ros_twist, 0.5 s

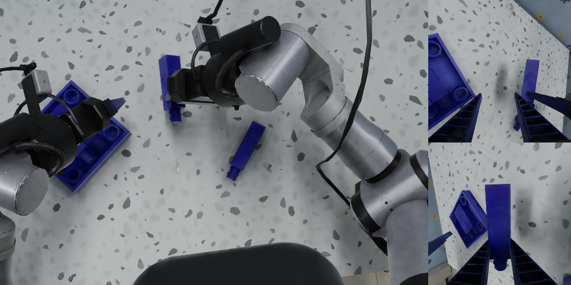R 410 21 119, 19 56 -81, -2 -82 -57, 30. L 402 137 146, 51 -42 -75, 19 -79 58, 53. Camera 167 -18 1012, 17 -2 -99, -14 -99 0

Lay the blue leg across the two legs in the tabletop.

right_twist: {linear: {x: -0.015, y: 0.078, z: 0.010}, angular: {x: 0.32, y: 0.02, z: 0.27}}
right_gripper: {position: 0.015}
left_twist: {linear: {x: 0.019, y: -0.046, z: 0.026}, angular: {x: -0.32, y: 0.03, z: -0.28}}
left_gripper: {position: 0.053}
